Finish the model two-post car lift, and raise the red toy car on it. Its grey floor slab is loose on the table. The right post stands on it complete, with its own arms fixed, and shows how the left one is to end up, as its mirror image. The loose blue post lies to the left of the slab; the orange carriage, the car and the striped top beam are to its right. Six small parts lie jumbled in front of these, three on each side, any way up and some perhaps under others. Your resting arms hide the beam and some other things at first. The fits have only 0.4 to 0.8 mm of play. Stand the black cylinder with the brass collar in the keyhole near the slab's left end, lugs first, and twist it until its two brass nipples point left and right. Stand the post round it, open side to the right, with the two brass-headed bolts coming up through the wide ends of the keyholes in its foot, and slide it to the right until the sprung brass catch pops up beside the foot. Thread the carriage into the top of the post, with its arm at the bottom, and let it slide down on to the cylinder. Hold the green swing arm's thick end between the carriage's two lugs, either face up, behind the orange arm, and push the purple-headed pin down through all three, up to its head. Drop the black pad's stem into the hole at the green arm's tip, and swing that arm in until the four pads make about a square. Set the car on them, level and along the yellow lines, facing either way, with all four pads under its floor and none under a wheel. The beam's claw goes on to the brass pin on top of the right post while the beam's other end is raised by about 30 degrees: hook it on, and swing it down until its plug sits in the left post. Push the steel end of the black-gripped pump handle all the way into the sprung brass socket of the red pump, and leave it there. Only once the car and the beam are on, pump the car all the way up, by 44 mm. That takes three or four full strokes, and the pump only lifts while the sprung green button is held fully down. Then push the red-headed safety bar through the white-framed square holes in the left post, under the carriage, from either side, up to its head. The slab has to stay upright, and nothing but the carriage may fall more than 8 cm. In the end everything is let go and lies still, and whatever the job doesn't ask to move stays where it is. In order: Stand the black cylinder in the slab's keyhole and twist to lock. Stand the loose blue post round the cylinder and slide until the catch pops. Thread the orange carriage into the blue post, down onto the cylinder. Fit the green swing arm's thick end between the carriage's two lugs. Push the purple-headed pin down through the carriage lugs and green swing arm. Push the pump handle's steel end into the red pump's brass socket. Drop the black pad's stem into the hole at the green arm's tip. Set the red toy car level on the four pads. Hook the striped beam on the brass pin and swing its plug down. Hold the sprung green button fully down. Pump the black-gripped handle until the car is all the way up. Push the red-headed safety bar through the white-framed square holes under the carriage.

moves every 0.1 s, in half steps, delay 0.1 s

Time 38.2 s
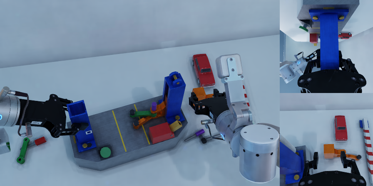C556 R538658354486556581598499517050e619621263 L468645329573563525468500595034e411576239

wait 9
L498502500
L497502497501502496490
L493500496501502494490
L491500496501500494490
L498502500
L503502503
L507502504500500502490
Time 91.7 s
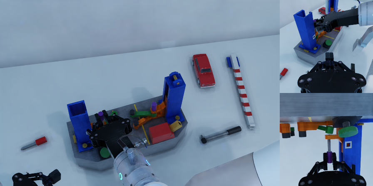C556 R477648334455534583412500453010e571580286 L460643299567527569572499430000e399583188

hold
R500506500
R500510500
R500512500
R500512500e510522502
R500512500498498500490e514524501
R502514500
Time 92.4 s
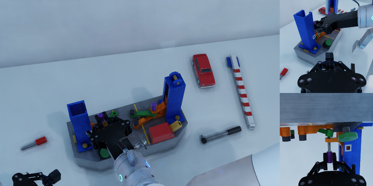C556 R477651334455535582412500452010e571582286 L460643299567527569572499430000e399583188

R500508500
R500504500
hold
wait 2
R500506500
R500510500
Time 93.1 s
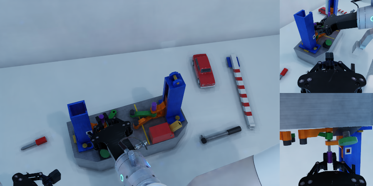C556 R477652334455535582412499452010e572584286 L460643299567527569572499430000e399583188

R500514500
R500514500
R500514500e506526499
R500512500e509530498
R502510500
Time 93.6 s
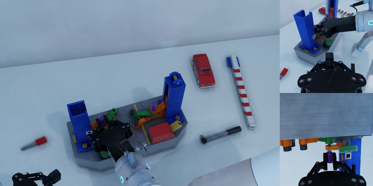C556 R477654334455535582412500452010e572587286 L460643299567527569572499430000e399583188

R502504500
hold
hold
R500500502502500500514
R500500502502500500513
R502500500500500500511
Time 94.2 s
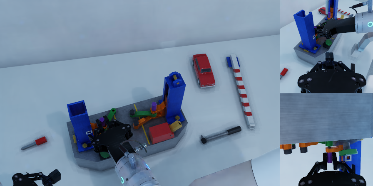C556 R477655334455535582412499452020e573589286 L460643299567527569572499430000e399583188

hold
hold
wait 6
R508486483
R515472469
R522460466490502506500
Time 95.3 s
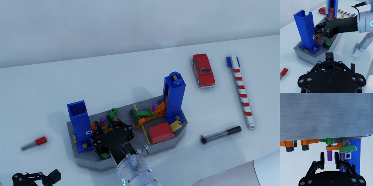C556 R479653331455535582412500452022e576587286 L460643299567527569572499430000e399583188

R525456471481506512500
R538458484474510517500
R547466490469512518500
R555474500467514517500
R557478503467514519500
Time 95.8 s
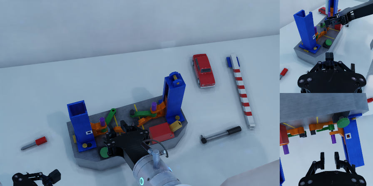C556 R489646326456549575410478462022e590583286 L460643299567527569572499430000e399583188

R562484508469514518500
R565490511469516518500
R565496513468518515500
R563498512468518515500
R562498514468518515500
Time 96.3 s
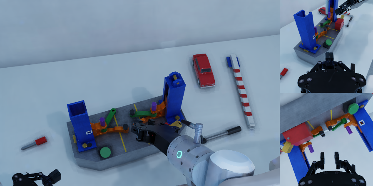C556 R504644327458564565411457484022e608583282 L460643299567527569572499430000e399583188

R564502514468520513500
R564502516469520511500
R564506518469520511500
R565506521469522511500
R565508519469524511500
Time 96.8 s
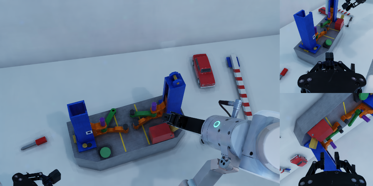C556 R517646329460575552415448510022e620584276 L460643299567527569572499430000e399583188

R563510520469524509505e532516476
R565514521470524508505e525516481
R563516520470526508500
R564516518470526506500
R562518518470524504500
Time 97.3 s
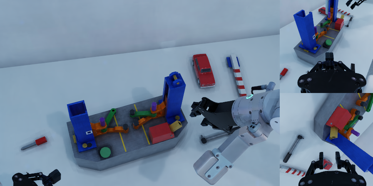C556 R533649333463585537424449541026e627586271 L460643299567527569572499430000e399583188

R561520520470524504500
R559522519469526503500
R559524519469528501500
R555526519471528502500
R551528518471526500500
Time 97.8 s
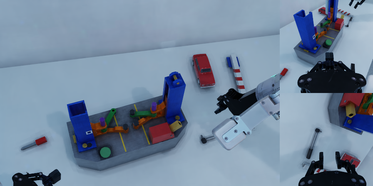C556 R549655337468593519440464571027e628587270 L460643299567527569572499430000e399583188

R549534517469526499500
R546536516472526498500
R526524510484516498500e485488511
R519524506484514498500e483484513
R521524507482514496500
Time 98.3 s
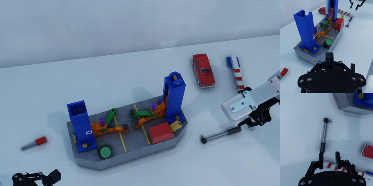C556 R558662339470595506453480586027e625588273 L460643299567527569572499430000e399583188

R523526509484516496500
R511520505490510498500
R506520499490508498500
R503520497490508498500e480486514
R502520498490508498500e480482514
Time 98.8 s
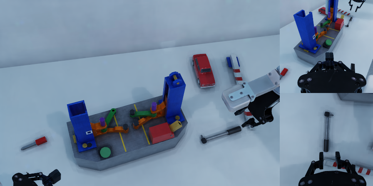C556 R561667340472596497463492593027e620588276 L460643299567527569572499430000e399583188

R507514504493506496500
R502514502493506496500
R500516500492506498500
R500516498492506498500
R502510498496504499500e488490508
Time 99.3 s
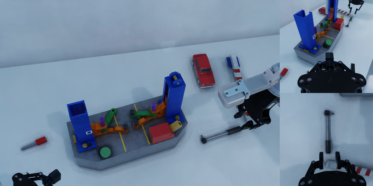C556 R562670341474596493468498595027e617586278 L460643299567527569572499430000e399583188

R498506498e493488505
hold
hold
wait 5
R494520499498500500506
R488542497498500500506
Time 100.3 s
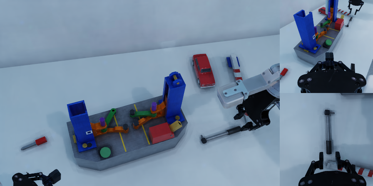C556 R562671341474596493469499595027e615586279 L460643299567527569572499430000e399583188

R489550493
R494546492
R497532495
R499524496e493498505
R500514498500500500485e493490505
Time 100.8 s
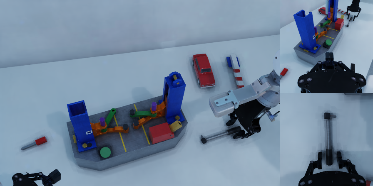C556 R559681339473596492469500595032e612589280 L460643299567527569572499430000e399583188

R504506501500500498485
R504502501500500498472
R500500500500500500480
R500500502500502500487
R500500502500502500487
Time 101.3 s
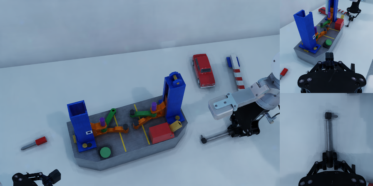C556 R560682339474596492469500595014e612588280 L460643299567527569572499430000e399583188

R500500500500500500487
R500480498
R501462496
R503448497
R503444497
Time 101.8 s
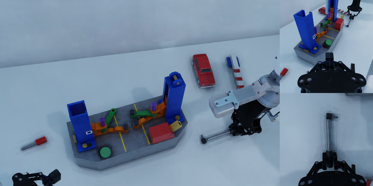C556 R560677338475596492468500595014e613586280 L460643299567527569572499430000e399583188

R500464500
R500484502
hold
hold
hold
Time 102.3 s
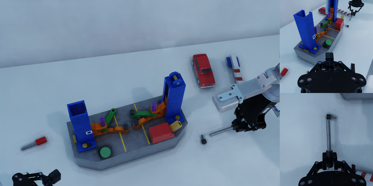C556 R560672338475596492468500595014e615582279 L460643299567527569572499430000e399583188

R498476502510498494490
R493452503521496488490
R481432504528494484490
R475428503529492480490
R467426503530490478490
R463428502530492478490
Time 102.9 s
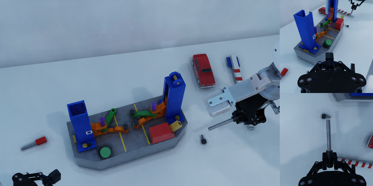C556 R557659339488599510465486593014e617574277 L460643299567527569572499430000e399583188

R454434502528492478490e461436508
R451436501528490476490e446434510
R447442500527490471490
R441450499527490473490
R451478497519492480490
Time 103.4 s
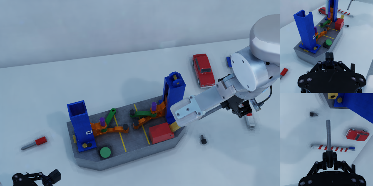C556 R544643340509593536454472584014e606560279 L460643299567527569572499430000e399583188

R470498497511494486490
R486510497507498489490
R488508497506498491490e465482502
R486508499506498493490e465480500
R487504501508498492490
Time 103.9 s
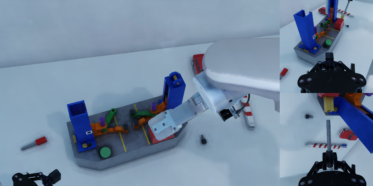C556 R539644339516589542450471581014e596556281 L460643299567527569572499430000e399583188

R488504499506498493490
R494504501
hold
hold
hold
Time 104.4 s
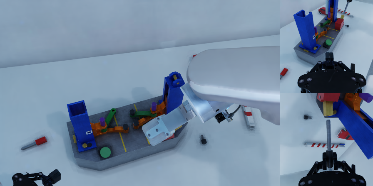C556 R537645339519588545448470580014e592555281 L460643299567527569572499430000e399583188

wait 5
R496502499
R491506496
R489508495
R489508495
R488508497
R488508497e482494500
R490506498e484492498
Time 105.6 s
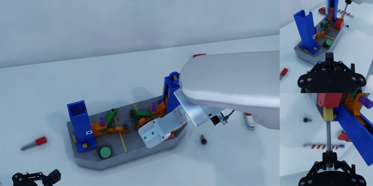C556 R535647338519588545448470580014e590556282 L460643299567527569572499430000e399583188

R498498500
hold
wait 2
R496502499500500498490
R492506498
R489510495
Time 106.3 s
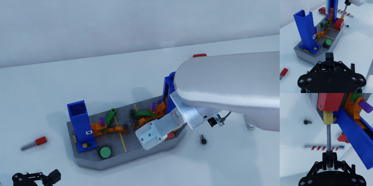C556 R534648338519587545448471580014e588555282 L460643299567527569572499430000e399583188

R489510495
R490508498
R490508498
R491510496
R493506496
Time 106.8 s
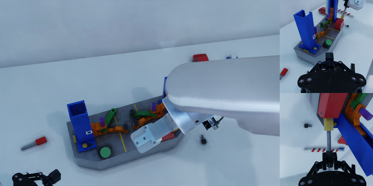C556 R532650337519587545447471580014e585556282 L460643299567527569572499430000e399583188

R496504499e490496500
Re490496500
hold
R496500499
R496502499
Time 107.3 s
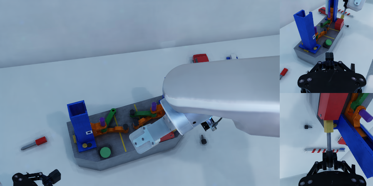C556 R532650337520587545448471580013e584556282 L460643299567527569572499430000e399583188

R496502499
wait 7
R496500499500500500514
R496500499500500500513
R497502497500500500511
hold
hold
hold
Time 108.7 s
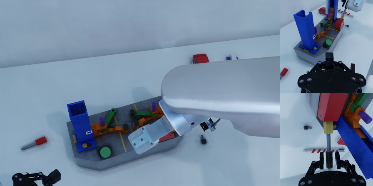C556 R531650337520587545448470580025e584555282 L460643299567527569572499430000e399583188

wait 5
R497478493
R495456487
R492444480497488497500
R496448474493478494500
R507462469494470492500
R514474466492466492500
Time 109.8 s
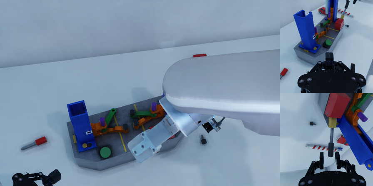C556 R530641330517589543436477574025e587548279 L460643299567527569572499430000e399583188

R522498466490464492500
R526514475492464492500
R529532482490464492500e528494492
R527540490490464492500e526502496
R525544497492464492500
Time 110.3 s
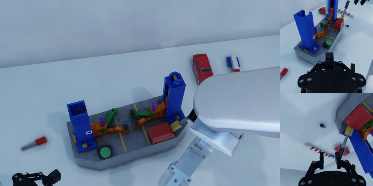C556 R534644323510592539416487552025e593545276 L460643299567527569572499430000e399583188

R525550499491464494500
R522554503491464494500
R521554507491464494500e530540513
R518554512491464494500e531550515
R516556512491466496500
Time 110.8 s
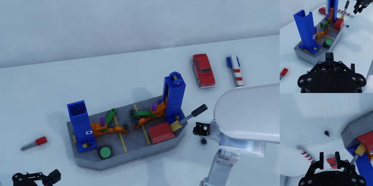C556 R539657324503594534402497518025e599551278 L460643299567527569572499430000e399583188

R508534508496482499500
R510528510497484497500
R507530516497478497500e518538510
R511534517497478497500e520546511
R505522507496490499500
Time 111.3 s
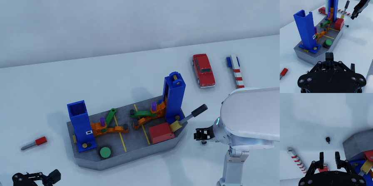C556 R540665327499595531400499499025e602558280 L460643299567527569572499430000e399583188

R500516508498492500500
R497512512498488500500
R502516511498488500500e511526505
R504514511498490498500e513530505
R503516507498490500500
